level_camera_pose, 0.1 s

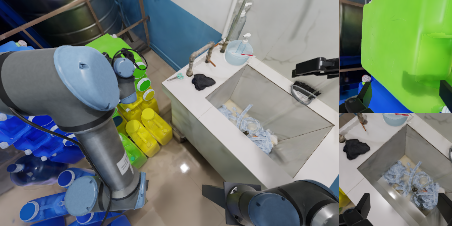R 383 348 268, 4 89 45, 100 0 -8, 88. L -358 637 592, -52 60 61, 49 80 -36, 88. Camera 753, -4 91 41, 100 4 0
R596587317504589545600500492088 L411659398448560561549580464088

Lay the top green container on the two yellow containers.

L417669395444553564540585465088
